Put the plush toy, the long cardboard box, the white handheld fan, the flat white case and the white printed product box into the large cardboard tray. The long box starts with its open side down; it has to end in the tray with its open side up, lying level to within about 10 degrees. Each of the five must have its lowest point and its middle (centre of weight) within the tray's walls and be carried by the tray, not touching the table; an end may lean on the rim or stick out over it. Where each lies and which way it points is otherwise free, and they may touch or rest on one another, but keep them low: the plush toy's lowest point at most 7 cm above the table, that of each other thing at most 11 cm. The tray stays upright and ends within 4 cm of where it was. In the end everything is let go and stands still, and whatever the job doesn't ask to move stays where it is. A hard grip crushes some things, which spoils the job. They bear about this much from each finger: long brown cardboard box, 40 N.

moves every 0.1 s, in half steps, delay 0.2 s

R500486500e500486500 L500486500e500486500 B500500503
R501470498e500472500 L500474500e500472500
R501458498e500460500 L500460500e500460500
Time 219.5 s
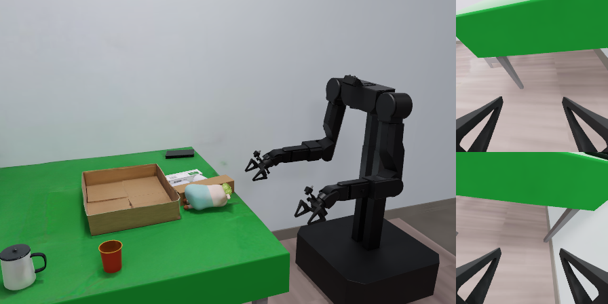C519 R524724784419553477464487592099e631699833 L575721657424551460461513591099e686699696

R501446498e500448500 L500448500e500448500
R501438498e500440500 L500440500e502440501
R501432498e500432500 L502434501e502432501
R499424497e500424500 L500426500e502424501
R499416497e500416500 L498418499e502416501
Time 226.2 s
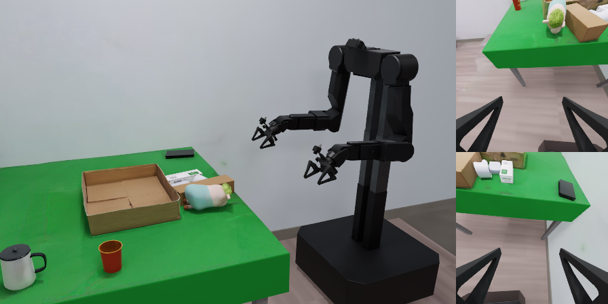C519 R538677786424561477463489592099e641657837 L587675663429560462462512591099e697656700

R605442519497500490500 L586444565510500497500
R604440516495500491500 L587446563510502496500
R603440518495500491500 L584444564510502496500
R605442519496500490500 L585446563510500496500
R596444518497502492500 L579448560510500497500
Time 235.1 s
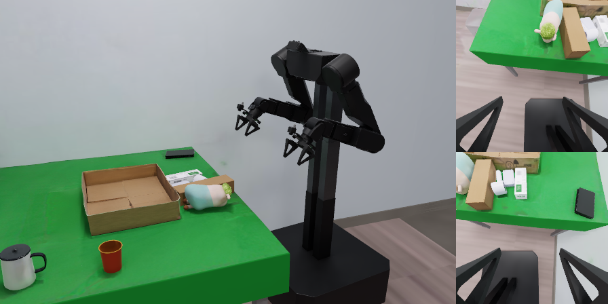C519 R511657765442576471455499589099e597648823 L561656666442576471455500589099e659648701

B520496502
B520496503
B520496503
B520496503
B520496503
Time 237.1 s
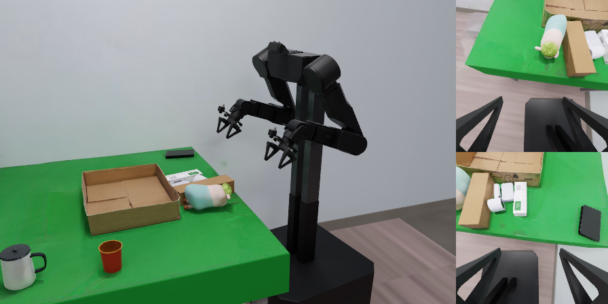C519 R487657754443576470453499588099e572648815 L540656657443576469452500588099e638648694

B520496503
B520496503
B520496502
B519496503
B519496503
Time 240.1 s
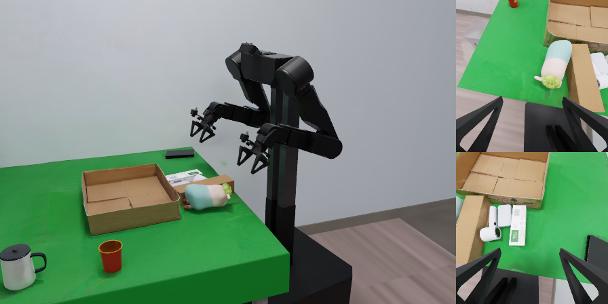C519 R457657739444576468450499586099e540648802 L513656643444576467449500586099e609648684

R495516488499500497480
R489542468503500495490
R481566449504500493500
R474584429502498489500
R474598429504500489500
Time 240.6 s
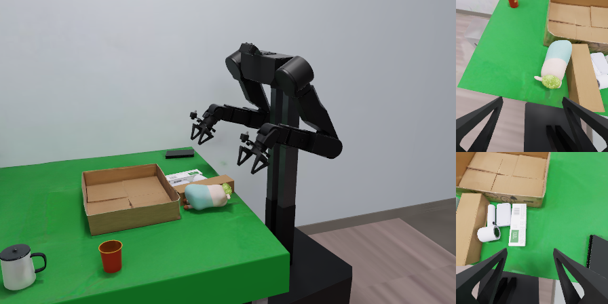C519 R455662734445577469450499587078e538650798 L513656643444576467449500586099e609648684

R476594435504500489500
R483588439505498487500e458520461
R487562460505500491500e460512481
R491540472503498495500
R493520491
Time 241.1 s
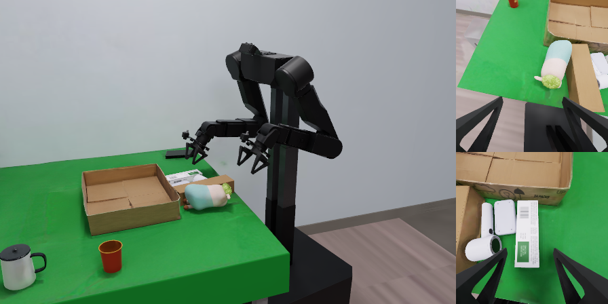C519 R450681719451582471451502587078e532655786 L513656643444576467449500586099e609648684

R497510498
R497504498
R497502498
R497502498
R497502498
R497502498
hold
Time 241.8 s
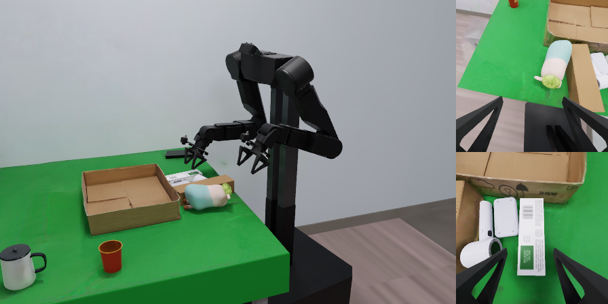C519 R449684718452583471451501587078e529656785 L513656643444576467449500586099e609648684

hold
hold
hold
R496508500501500503506
R492518498501500503506
R492542498
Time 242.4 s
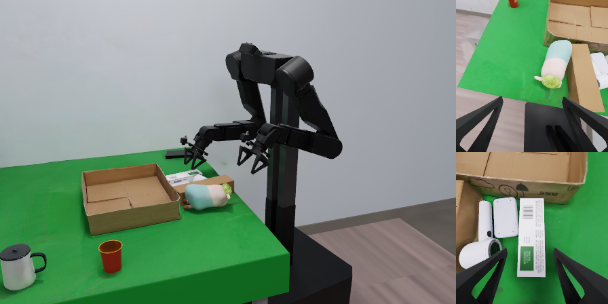C519 R449684718451582471451501587080e528656785 L513656643444576467449500586099e609648684

R491556499503500499500e480500511
R498560503e482498515
R504556500
R505538499
R505524499
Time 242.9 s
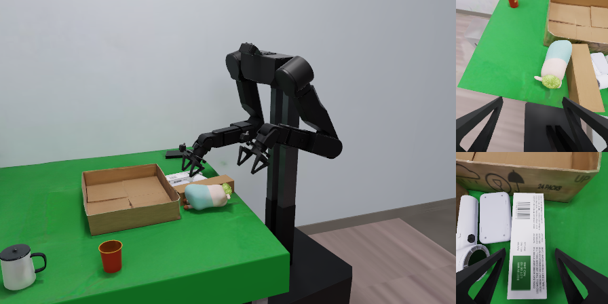C519 R446695718449582473451498587083e526657786 L513656643444576467449500586099e609648684

R502508497498500499495
R502502497498500499495
R502500497498500499491
R502500497498500499491
R502500497498500499491
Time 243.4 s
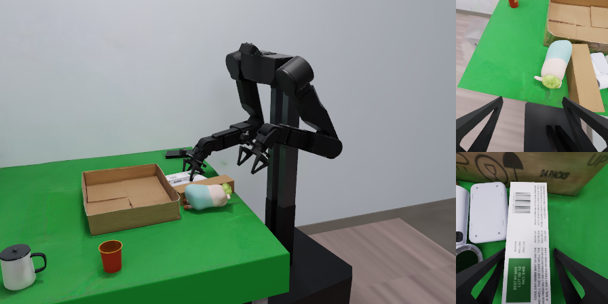C519 R447698718450582473450498587076e526657786 L513656643444576467449500586099e609648684

R502498497498500499491
R502498497498500499491
R501498498498500499491
R500498500500500500491
R500498500500500500491
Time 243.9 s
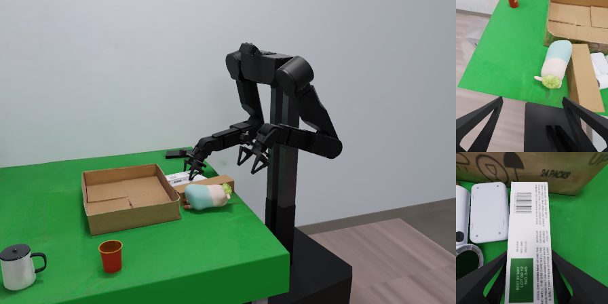C519 R447698718450582473450498587059e526657786 L513656643444576467449500586099e609648684

R500498500500500500491
R500498500500500500491
R500498500500500500495
R500498500500500500495
R502490501500500500495
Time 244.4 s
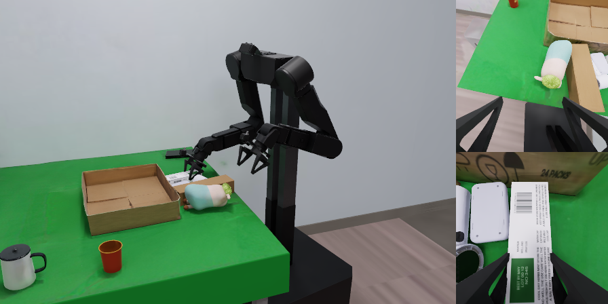C519 R447698718450582473450499587053e526657786 L513656643444576467449500586099e609648684

R502484501499500502506
R505464503
R509446505e500494516
R507422504497500505500e499494518
R509414505498498508500
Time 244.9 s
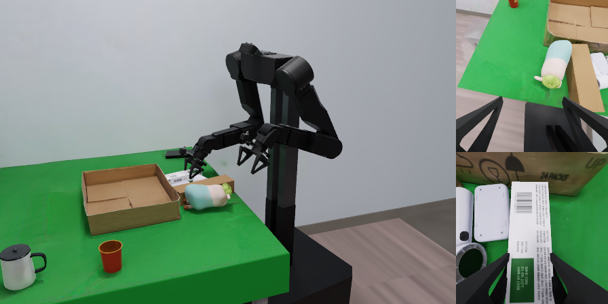C519 R447693717451582473451500587053e525657787 L513656643444576467449500586099e609648684

R507408504495498509500
R510410503495498509500
R504430505495500509500
R505450503496500507500
R507478504
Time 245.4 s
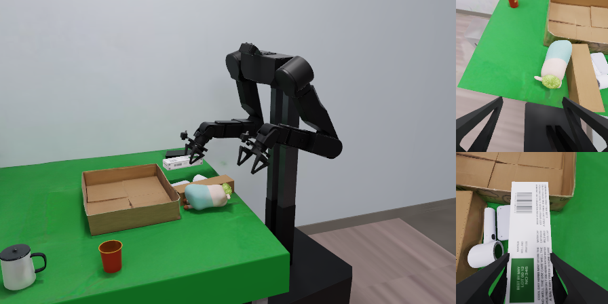C519 R448675718447579470450499587053e525656788 L513656643444576467449500586099e609648684

R507488504
R507496504
R507496504
R507496504
R507496504
R505498503
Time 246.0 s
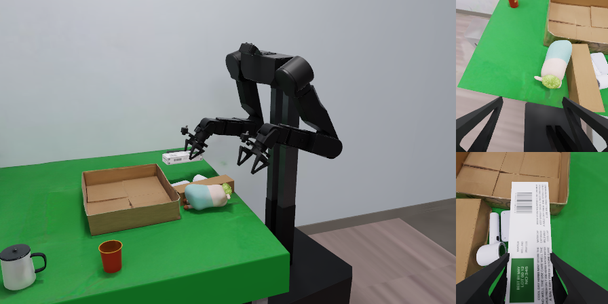C519 R448672718446578470450499587053e525656788 L513656643444576467449500586099e609648684

hold
hold
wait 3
R490498497 L495502509
R482498494 L493506517
R457498486501504498500 L479518543504500498500
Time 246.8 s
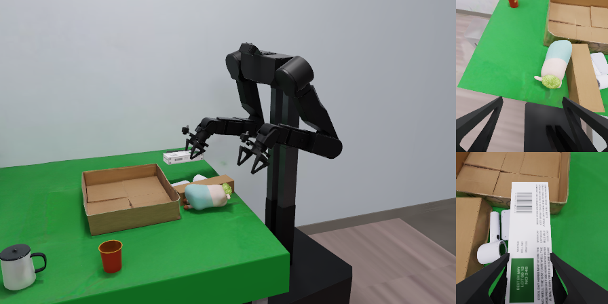C519 R449672718446579470450499587053e524656787 L513656643444576467449500586099e608648686

R431498480501506498500 L472530563503502495500
R396494467498508499500 L458544587509502496500
R385498467499510497500 L460552595509502493500
R377500465502512497500 L456554602509502493500e473502542
R423502480500508496500e433500461 L477538567509502493500e493504491
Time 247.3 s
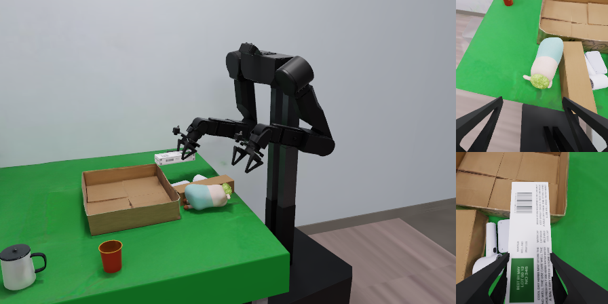C519 R434671713446580473453499588053e512658781 L505661657445576466449502586099e602649696

R422504479500508496500 L472538567504510493500
R453508489500506496500e460496477 L486524531499504495500e497506482
R463504492e472496484 L492520525505504496500e499508467
R487496499e491498495 L494504506e503508455
R446500489499506497500 L483518529497504498500
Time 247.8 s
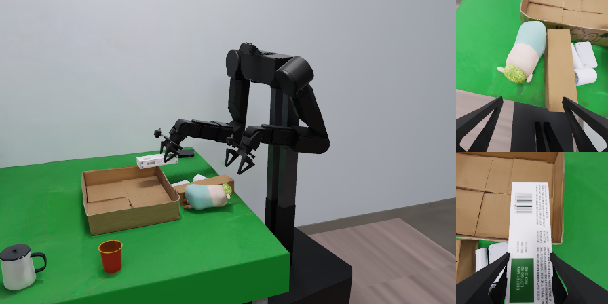C519 R420671708447581476456498590053e497658772 L499668670448580470448498585099e598650700

R446500489499506497500e457492475 L482520534498506496500e487508483
R456492493e467494481 L490518529505504496500e489510471
R487496502e493498496 L494502503e494510455
R494504503e498500499 L499502495e500508449
R448502490499506497500 L482522534
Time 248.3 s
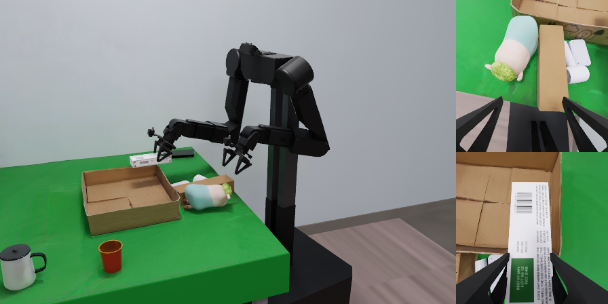C519 R413670706446581477458498591053e491657769 L497670674448580470448498585099e596652695

R449502491499506497500e460490477 L480522534e479508488
R460494493e471492483 L494518526503502495500e481510473
R454500487498504499500 L483512529499502497500
R459506490e469490482 L486512520e479510481
R469500493e478492487 L495514516e484508468
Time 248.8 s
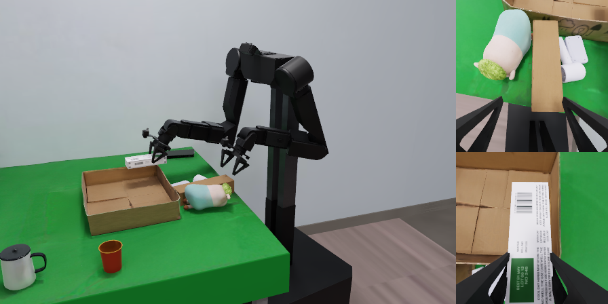C519 R407672705447582478460499592053e487656766 L494673679448580470449499586099e593654691

R489494498e493498496 L495498501e484510456
R458504489498504499500 L488514521499502497500
R442524484498506499500 L487522530
R452518490e467486478 L492518525e479506488
R467532492500504496500 L490504517
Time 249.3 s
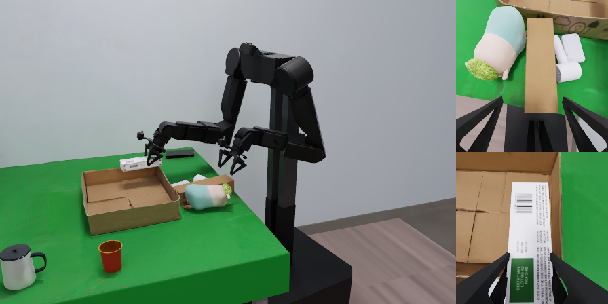C519 R400674703447582479461499592053e483655764 L492675684450582471450500586099e589656687

R478554494 L490500508
R484574495 L502506501
R494572499 L503504499
R501568498501502494500 L504502498e493502480
R502550497 Le493504477
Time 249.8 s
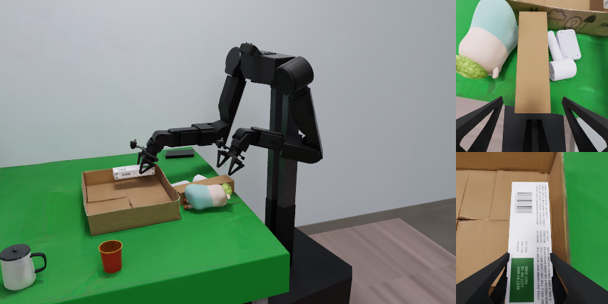C519 R393686702446582480463498593053e479653762 L491677687450582472450499586099e586657687

R504538493
R502522492 L506504494
R502514492 L504504498
R501506491
R501502491
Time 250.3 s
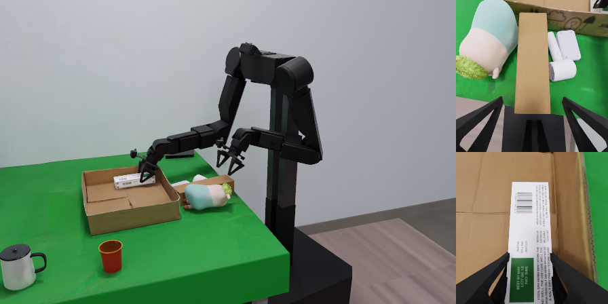C519 R394694703447583482463497593053e479654761 L490677687450582472449499586099e586657686

R502502492
R502502492
R501502494
R501502494
R500500496
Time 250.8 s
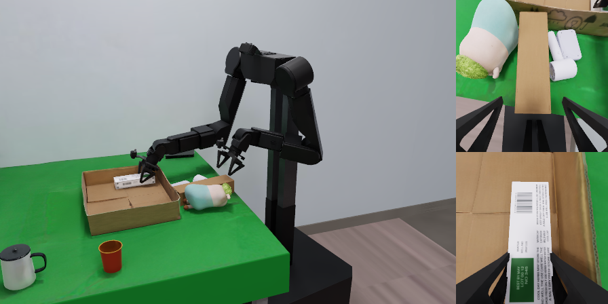C519 R394695702447583481464498593053e479654761 L491677687450582471449499586099e586657685

R500498496
hold
hold
hold
hold
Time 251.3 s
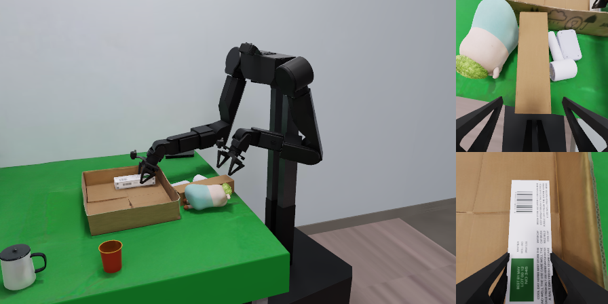C519 R394695702448583481464498593053e479654760 L491677687450582471449499586099e585657685

R498498499499500502519 L496508500
R498498499499500502519 L492520498501500498500
R501494503500500500512 L490544497503500495500
R500490504 L491562492503500495500
R500468507 L498566492500500493500
R501446510 L503560490500498493500
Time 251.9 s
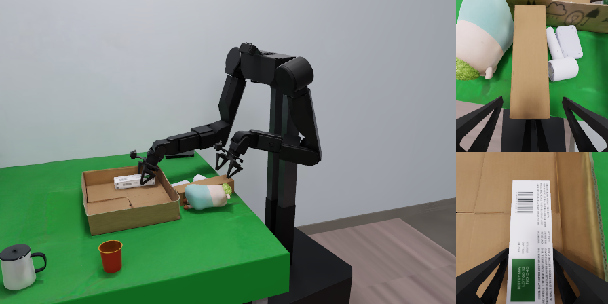C519 R394695701448583481464499593071e479654760 L488684688450583474451498587099e584658683

R498418511 L505542496e495500485
R502406513 L504526493e496500484
R503402511492500505500 L499510495498502499495
R509408508486500501500 L500504504501502498495
R520426502474500494500 L499498506502500501491
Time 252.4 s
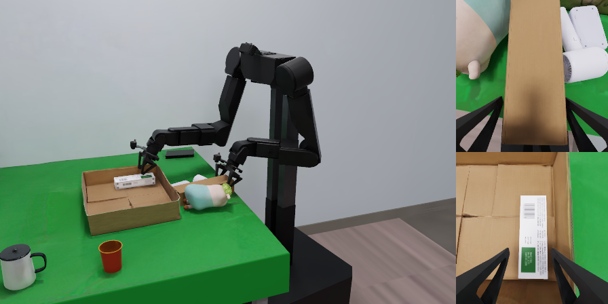C519 R396678701450584479463502593071e479654761 L489693686453584472450501586098e583658680

R526440499467498490500 L498498503502500501491
R532452498464498486500e519506516 L500498504502500501491
R541464494461498484500e526510515 L500498504502500501491
R543472498463500483529 L502492504502500501491
R545474499461500479529 L502484504502500501491e496500491
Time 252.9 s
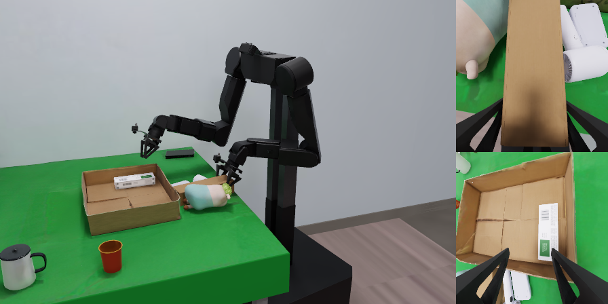C519 R403663696462579451462535586071e481654762 L489693686453584473450500586081e583658680

R550478490458498480517e536510514 L506464506500500500491e498500492
R548484493462500482500e535510523 L503444502498500503491
R549494499467498481500 L497420498498498511491
R548494498464498481500 L500410500498500511495
R549492492461500479500e547510518 L500404504498500511495
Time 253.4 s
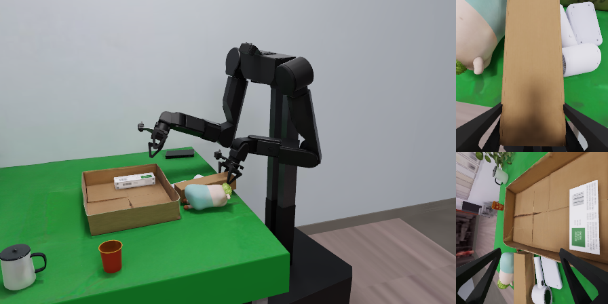C519 R415657692478560423470571564099e490657763 L491686687455585472450502587072e583658680

R556496487462500478500e545508526 L498404503497498512495
R554502495469496482500 L499426506501498510505
R557496490465496481500 L496446511504498509500e507496543
R554494488462498478500 L497468510503498506500e510494543
R554500488463498476500e549504519 L502482504505494503500
